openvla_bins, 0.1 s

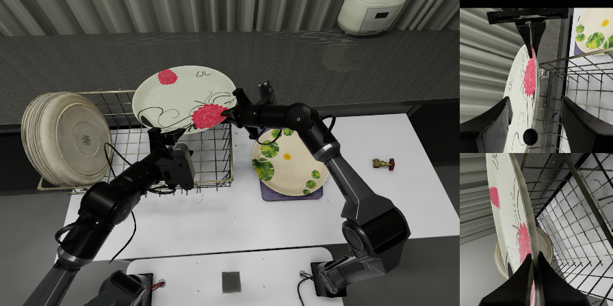R -10 -108 664, -76 -14 64, 34 75 57, 3. L -110 -23 574, 44 -52 74, 17 85 50, 55. Camera 865, 0 -47 -88

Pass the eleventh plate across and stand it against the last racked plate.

128 128 128 128 128 128 1 128 128 128 128 128 128 143
